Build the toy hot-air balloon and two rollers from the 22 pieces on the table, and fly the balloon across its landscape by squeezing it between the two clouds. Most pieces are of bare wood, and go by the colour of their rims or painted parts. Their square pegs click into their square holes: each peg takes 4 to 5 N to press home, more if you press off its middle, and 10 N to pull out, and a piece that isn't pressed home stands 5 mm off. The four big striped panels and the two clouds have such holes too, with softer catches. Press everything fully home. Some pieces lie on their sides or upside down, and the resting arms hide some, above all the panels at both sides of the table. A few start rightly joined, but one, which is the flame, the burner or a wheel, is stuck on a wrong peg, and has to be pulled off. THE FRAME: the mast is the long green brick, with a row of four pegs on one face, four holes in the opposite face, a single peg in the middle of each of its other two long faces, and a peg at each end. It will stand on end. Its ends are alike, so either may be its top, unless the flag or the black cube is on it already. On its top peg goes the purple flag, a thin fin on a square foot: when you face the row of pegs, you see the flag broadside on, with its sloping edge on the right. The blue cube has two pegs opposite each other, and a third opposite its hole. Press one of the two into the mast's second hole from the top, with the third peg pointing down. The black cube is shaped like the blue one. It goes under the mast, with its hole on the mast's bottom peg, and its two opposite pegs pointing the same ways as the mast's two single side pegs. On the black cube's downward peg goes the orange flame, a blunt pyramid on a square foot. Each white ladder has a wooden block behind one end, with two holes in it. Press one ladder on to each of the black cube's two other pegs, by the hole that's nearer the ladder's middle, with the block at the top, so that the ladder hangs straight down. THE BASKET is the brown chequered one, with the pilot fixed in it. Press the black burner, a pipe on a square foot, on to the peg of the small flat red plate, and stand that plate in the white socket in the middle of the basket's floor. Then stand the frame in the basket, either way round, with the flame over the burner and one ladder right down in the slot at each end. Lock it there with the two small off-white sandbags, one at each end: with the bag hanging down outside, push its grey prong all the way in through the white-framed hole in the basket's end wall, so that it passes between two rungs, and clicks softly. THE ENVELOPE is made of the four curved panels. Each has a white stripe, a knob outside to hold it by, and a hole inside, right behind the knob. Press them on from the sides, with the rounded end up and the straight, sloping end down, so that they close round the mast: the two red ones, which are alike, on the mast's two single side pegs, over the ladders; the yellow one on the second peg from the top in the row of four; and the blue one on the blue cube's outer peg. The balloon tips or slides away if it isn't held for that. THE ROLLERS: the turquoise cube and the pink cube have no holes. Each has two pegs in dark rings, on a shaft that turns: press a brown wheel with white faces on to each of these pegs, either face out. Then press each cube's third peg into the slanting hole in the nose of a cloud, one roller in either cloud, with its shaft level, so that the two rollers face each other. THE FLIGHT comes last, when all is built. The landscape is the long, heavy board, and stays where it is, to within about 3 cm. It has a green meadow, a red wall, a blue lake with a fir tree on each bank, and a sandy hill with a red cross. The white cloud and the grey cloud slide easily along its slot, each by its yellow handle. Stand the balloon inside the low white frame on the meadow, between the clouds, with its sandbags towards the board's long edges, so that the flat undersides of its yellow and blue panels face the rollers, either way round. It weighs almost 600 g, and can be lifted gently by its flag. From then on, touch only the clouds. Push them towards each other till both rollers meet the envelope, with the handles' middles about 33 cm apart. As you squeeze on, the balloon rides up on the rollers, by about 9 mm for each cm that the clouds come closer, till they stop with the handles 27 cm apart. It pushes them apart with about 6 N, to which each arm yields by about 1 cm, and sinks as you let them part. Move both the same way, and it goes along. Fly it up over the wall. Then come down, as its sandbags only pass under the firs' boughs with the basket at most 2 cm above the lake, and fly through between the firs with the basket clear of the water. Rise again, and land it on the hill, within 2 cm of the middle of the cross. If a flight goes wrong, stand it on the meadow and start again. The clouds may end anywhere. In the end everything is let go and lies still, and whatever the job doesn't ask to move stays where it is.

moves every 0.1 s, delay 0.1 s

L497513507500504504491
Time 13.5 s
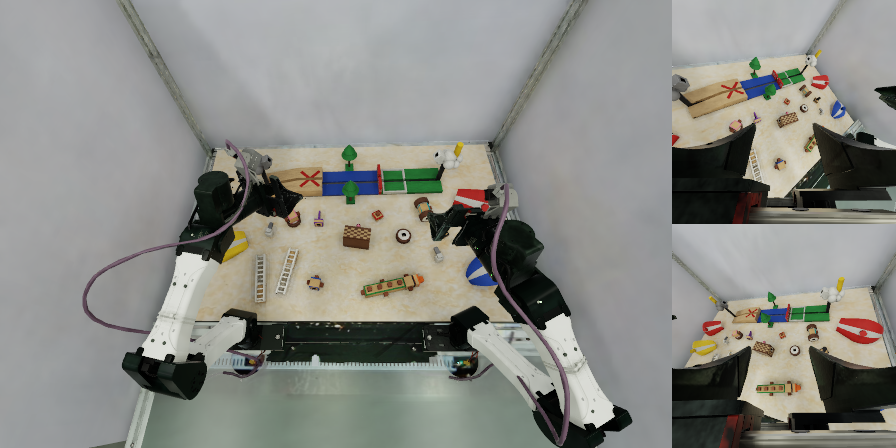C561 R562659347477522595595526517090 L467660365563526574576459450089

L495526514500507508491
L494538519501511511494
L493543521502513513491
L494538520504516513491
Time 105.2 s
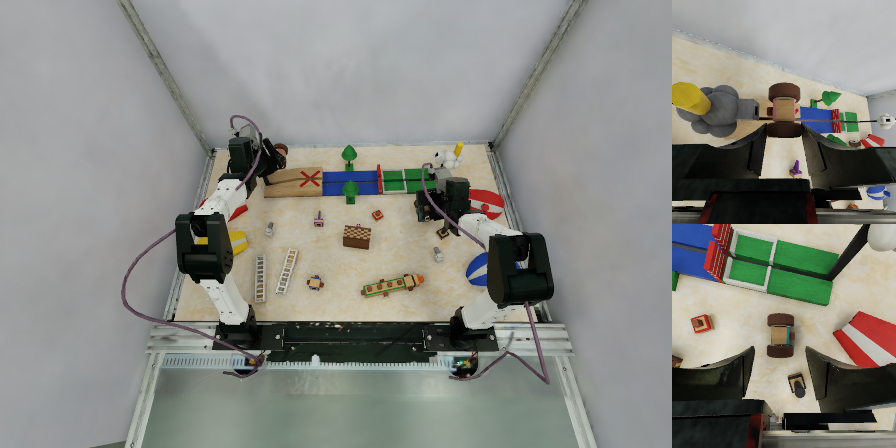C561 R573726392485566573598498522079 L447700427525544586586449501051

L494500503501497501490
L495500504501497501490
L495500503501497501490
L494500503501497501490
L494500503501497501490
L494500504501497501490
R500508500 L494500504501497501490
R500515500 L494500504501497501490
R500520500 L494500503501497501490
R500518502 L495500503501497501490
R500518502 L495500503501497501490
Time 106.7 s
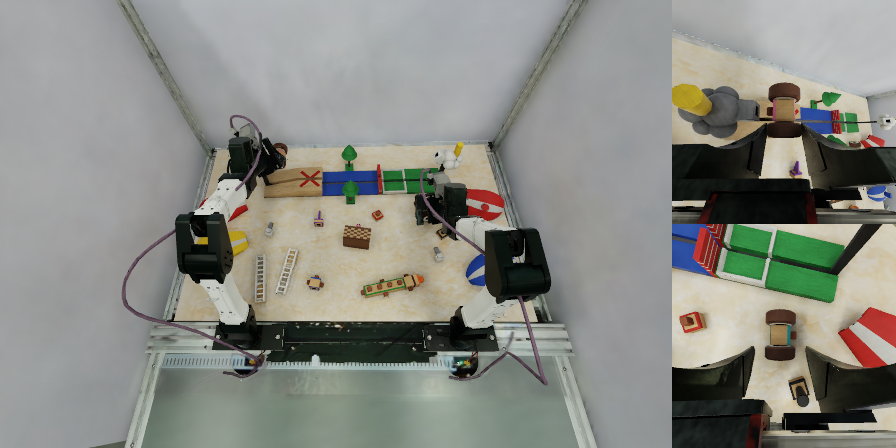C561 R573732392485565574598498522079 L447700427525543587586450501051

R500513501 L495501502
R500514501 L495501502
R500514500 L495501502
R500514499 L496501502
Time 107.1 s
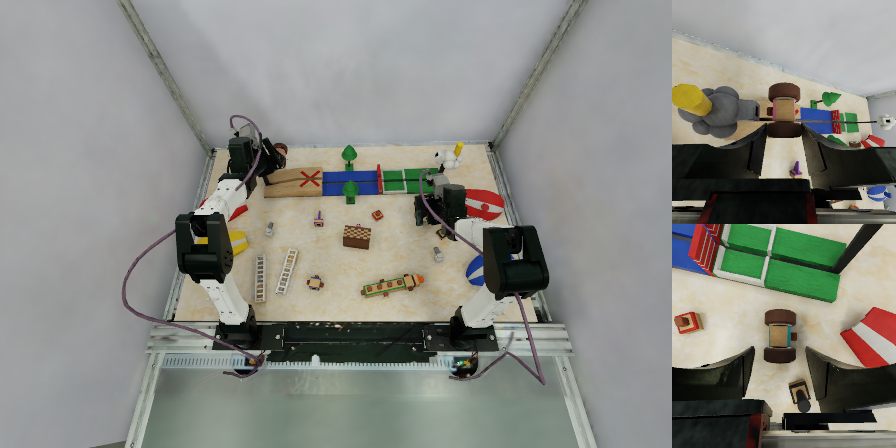C561 R573734392485565575598498522079 L447700427525543587586450501051

R500511499 L496501502
R500508500 L497501502
R500508500 L498502501
R500508499 L498501501
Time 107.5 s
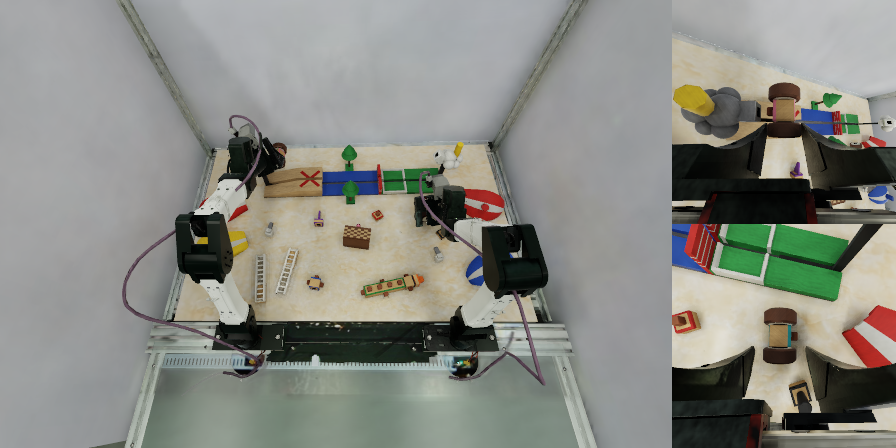C561 R573734392485565575598498522079 L446700428523543587587450501051

R500508499
R500506499
R500505499
R500505499
R500506499
R500506499
R500505499
R500506499
R500506499
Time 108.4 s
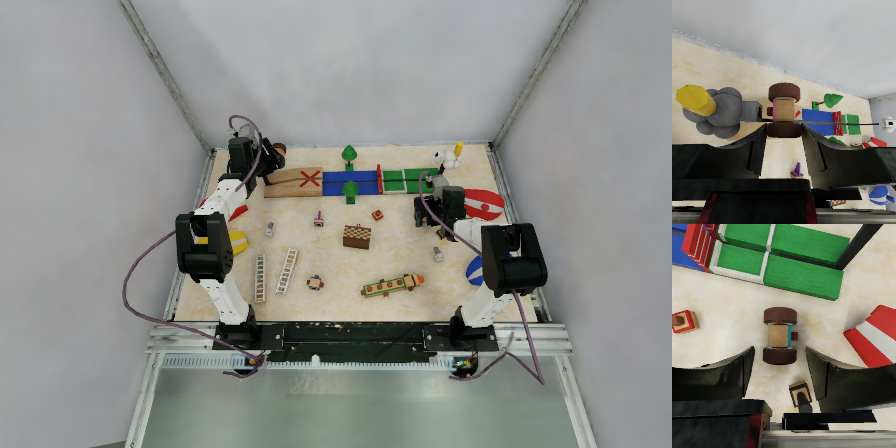C561 R573735392485565574598498522079 L446700428523543587587450502051

R500506499
R500506499
R500506499
R500505499
R500502500
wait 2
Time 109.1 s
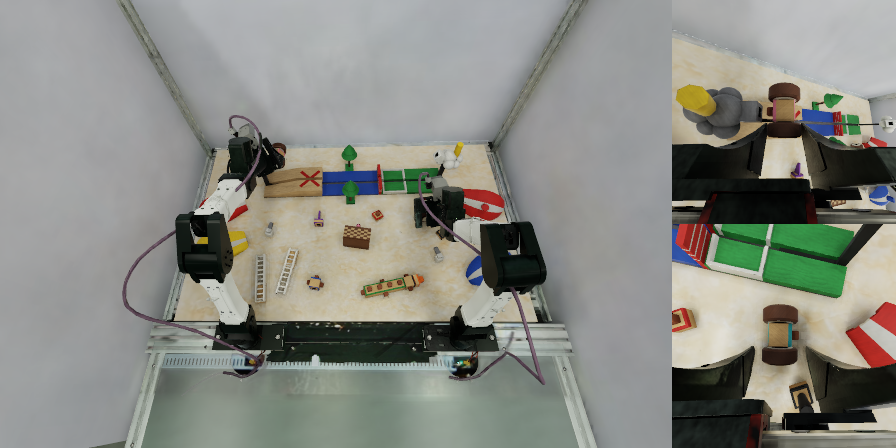C561 R573737392485566573598498522079 L446700428523543587587450502051

hold
R500500500500501500460
R500500500500501500460
R500500500500501500460
R500499500500500500460
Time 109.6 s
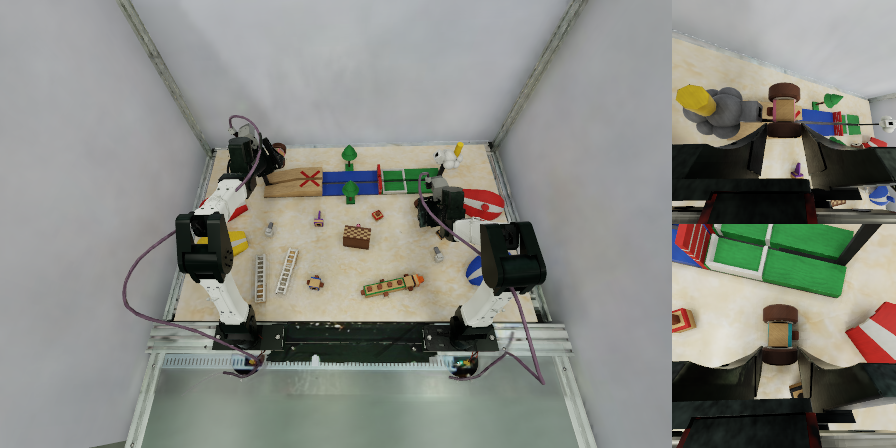C561 R573737392485566573598498521051 L446700428523543587587450502051

R500499500500500500460
R500499500500500500460
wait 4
R500487500
R500474501
R500463500
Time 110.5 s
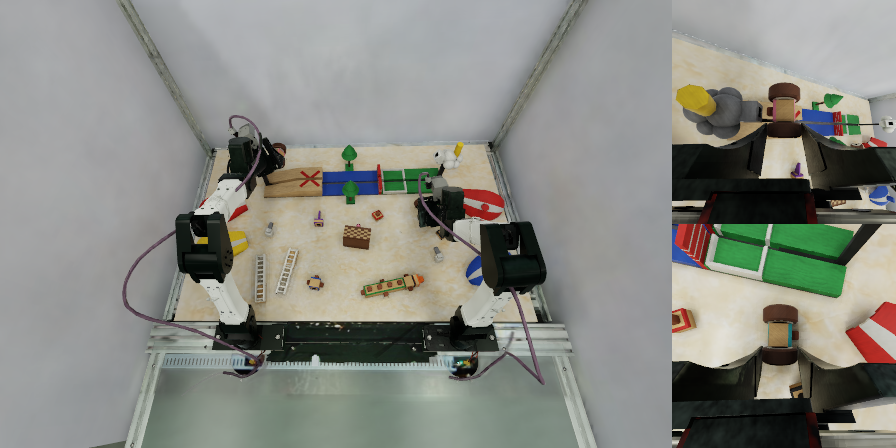C561 R573736391485567573598498521051 L446700428523543587587450502051

R500452502
R497437515503503507490
R495429524502505513490
R490432538501507519490
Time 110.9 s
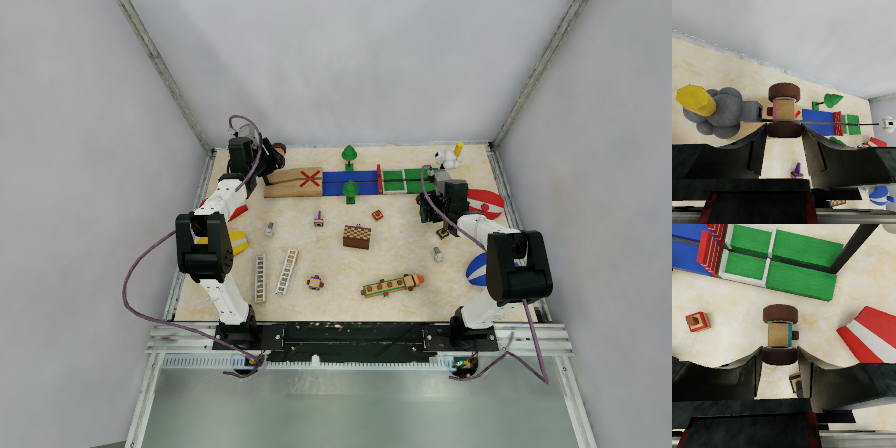C561 R572724394485567573598501519051 L446700428523543587587450502051

R485439546499507523490
R482450551497507525490
R481462551494507526490
R479466549493507526490
